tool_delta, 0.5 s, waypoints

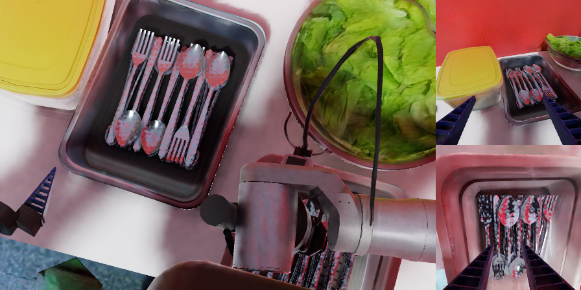R 115 1010 72, 22 97 6, 94 -20 -28, 46. L -280 901 178, 48 28 83, 87 -1 -49, 103. Camera 1130, 0 98 21, 100 0 0

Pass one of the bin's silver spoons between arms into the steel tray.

R482503506498497502499
